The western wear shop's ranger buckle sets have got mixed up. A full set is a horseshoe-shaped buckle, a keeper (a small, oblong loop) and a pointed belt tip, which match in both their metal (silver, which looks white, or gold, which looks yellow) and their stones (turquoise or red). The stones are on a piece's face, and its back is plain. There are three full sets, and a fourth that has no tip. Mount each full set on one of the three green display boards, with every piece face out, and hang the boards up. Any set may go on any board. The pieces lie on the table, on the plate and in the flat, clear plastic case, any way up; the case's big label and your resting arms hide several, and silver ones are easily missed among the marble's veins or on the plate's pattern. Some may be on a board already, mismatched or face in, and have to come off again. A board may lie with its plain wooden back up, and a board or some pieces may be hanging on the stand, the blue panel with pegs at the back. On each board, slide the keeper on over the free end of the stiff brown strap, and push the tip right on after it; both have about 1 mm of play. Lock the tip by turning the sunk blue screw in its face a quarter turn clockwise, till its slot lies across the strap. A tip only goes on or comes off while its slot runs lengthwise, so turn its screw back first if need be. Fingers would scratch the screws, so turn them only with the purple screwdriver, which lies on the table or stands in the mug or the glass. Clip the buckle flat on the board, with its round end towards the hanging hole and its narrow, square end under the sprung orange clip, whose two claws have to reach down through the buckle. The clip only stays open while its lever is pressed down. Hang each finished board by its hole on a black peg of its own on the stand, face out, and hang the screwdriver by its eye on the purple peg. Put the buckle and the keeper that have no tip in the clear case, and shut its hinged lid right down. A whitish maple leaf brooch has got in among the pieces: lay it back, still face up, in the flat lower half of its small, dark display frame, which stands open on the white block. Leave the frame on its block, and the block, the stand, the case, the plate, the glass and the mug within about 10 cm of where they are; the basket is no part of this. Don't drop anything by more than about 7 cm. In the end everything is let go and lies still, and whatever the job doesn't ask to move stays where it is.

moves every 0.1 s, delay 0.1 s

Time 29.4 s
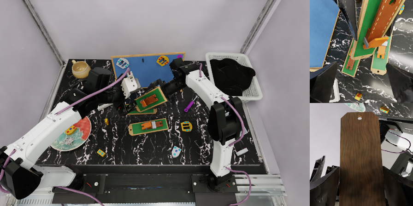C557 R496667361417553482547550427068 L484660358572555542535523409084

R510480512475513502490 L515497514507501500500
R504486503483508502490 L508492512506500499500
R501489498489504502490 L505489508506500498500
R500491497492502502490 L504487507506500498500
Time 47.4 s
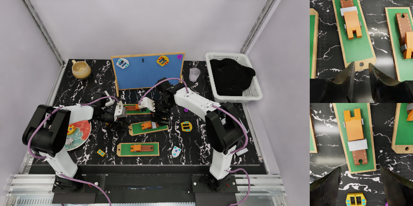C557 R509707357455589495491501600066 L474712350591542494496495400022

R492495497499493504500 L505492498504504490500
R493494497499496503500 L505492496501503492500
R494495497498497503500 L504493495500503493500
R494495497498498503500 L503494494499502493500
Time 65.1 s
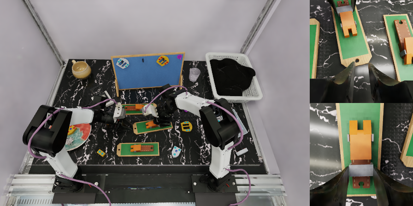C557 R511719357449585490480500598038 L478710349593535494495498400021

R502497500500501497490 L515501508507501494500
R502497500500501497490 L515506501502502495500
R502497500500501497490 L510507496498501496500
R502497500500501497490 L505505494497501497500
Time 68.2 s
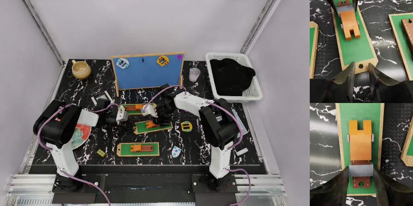C557 R511718357452587490480500598038 L482716351595529494493502400021

L493519501497495506500
L492520501497495507500
L492520501497495507500
L492520501496495508500
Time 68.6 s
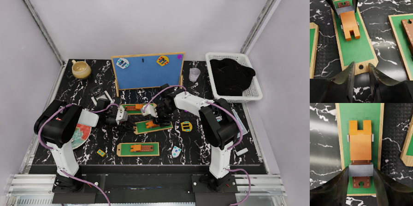C557 R511718357452587490480500598038 L482716351596528494493502400021

L492520501496495508500
L491520501496495508500
L491520501496494508500
L491520501496495508500
L492520501496495509500
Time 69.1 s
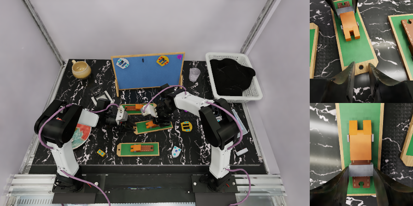C557 R511718357452587490480500598038 L482716351596527494493502400021

L492520501496495509500
R500498499 L492520501496495509500
R501497498499500500490 L491520501496494509500
R503496499 L491520501496494509500
R505494501 L491520501496494509500
R507494501 L491520501496495509500
R510495502 L491520501496495508500
R511496503 L491520501496495508500
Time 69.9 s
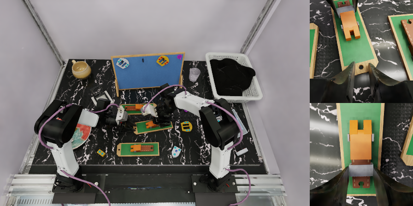C557 R511718357452587490480501598038 L482716351596527493493502400021

R512498504 L491520501496494509500
R512498504 L492520501496494509500
R513499504 L491520501496494509500
R514499504 L491520501496494509500
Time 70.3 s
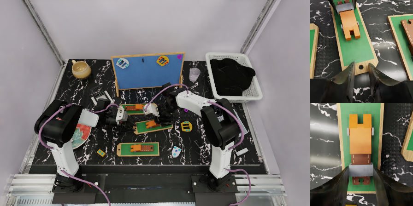C557 R513717357451587489480501598038 L482716351596527493492502400021

R515500504 L491520501496494509500
R514500503 L491520501496494509500
R514501502 L491520501496494509500
R514501502 L491520501496494509500
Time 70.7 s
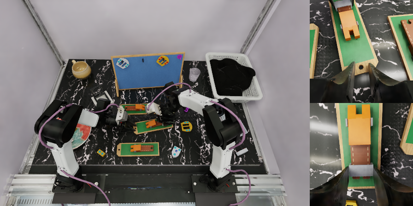C557 R516717358451587489481501598038 L482716351596527493492502400021

R514502501 L491519500496495509500
R515502501 L491520500496495509500
R515503501 L491519501496495509500
R515503500 L492519501496495508500
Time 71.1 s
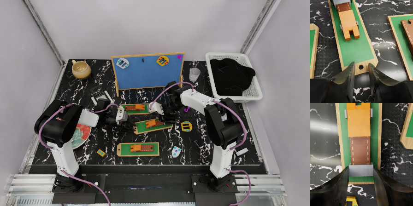C557 R519716359451587489481501598038 L482716351596527493492502400021

R515503500 L492519501496495508500
R515504500 L492519501496495508500
R514503499 L492519501496495509500
R513504499 L492519501496495509500
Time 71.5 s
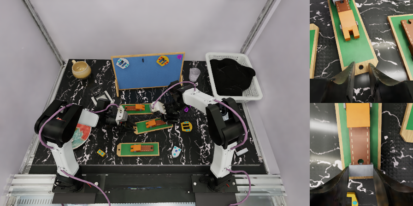C557 R521716359451587489481502598038 L482716351596527493492502400021

R511504499501499500490 L492519501496495509500
R508504499 L492519501496495509500
R505505497 L492519501496495508500
R504505498 L492519501496495508500
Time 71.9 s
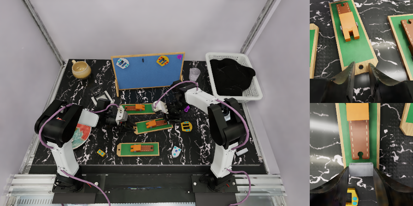C557 R524716360451587490482501598038 L482716351596527493492502400021

R504506497 L492519501496495508500
R504506497 L492519501496495509500
R503505498 L492519501496495509500
R501502501 L492518501496495508500
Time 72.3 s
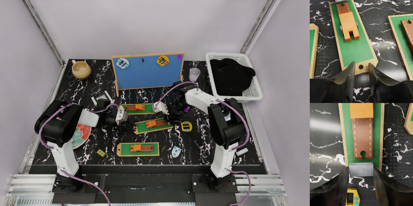C557 R525717359452587489481502598038 L482716351596527493492502400021

R500500503 L492519501496495508500
R499500503 L492519501496495509500
R499500502 L492519501496495509500
L492519501496495508500
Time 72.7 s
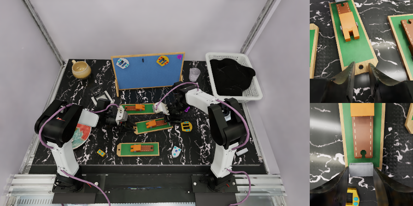C557 R525717359452587489480501598038 L482716351596527493492502400021

L492519501496495508500
L492519501496495508500
L492519501496495509500
R503495497498500500490 L494514500497496507500
R506490494496500499490 L496509499497498505500
R507480494496502500490 L498502498498499503500
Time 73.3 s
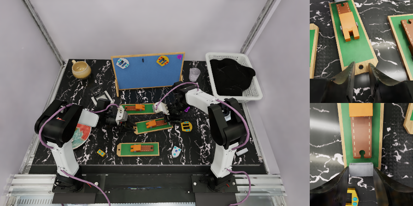C557 R525717359451587490480500598038 L482716351596527493492502400021

R507469496495503502490 L499495498499500501500
R499466501492511506490 L500486505501496504500
R492468504488519510490 L500477512504493506500
R486475500480526512490 L510468526506482508500
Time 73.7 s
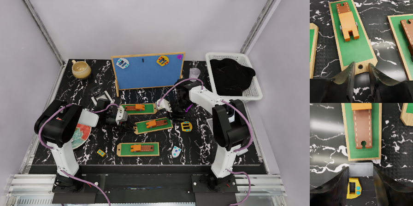C557 R527711360450586490485503599038 L482716351596528494493501400021

R482480497473531513490 L519460540509472507500
R479478497467536514490 L529448542505462498517
R478479497462538515490 L534436544501454488517
R478480497457540515490 L534419535494452473512
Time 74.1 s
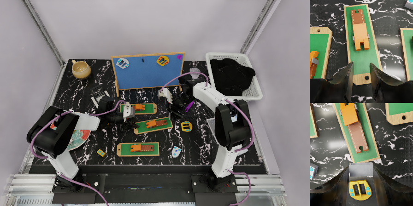C557 R524703361438578491512520597038 L488710355593536512512503401031

R478479498453540516490 L534402529490453460500
R478474501451538516490 L533404521488462456500
R478469504450537517490 L532411517487470457500
R479465507448535517490 L528433517490481468500
